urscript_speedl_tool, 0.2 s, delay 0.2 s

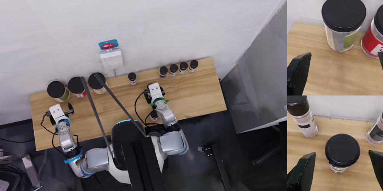R 38 1400 357, -27 62 73, 94 0 34, 62. L -395 1353 255, -32 57 76, 92 0 39, 79. Camera 1507, 0 97 23, 100 0 0

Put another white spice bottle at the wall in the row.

speedl(in_tool([-0.001, 0.001, 0.017, 0.00, -0.01, 0.01]), a=5) # right
rq_move(81) # right
speedl(in_tool([0.000, 0.000, 0.000, 0.00, 0.00, 0.00]), a=5) # left
rq_move(0) # left
